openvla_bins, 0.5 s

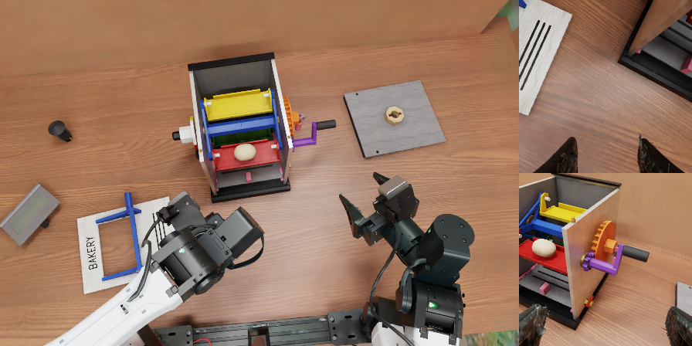R 189 29 706, -49 -68 55, 85 -52 11, 69. L -108 114 756, -14 -15 98, 80 -60 3, 38. Camera 947, -1 -34 -94

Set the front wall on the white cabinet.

128 128 128 128 128 128 193 91 128 141 108 123 91 103
